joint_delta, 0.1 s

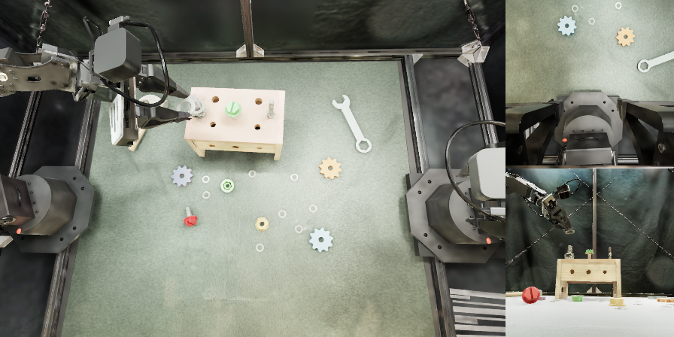R joints 2 -51 35 -2 96 4, 2 -336 258, 1 20 -98, 100 0 1, 58. L joints 28 -21 34 -28 32 42, 155 95 244, 14 -77 -63, 99 14 5, 30. Camera -58 -45 645, 25 5 -97, 2 -100 -5

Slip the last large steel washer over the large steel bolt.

L575514508375526648489
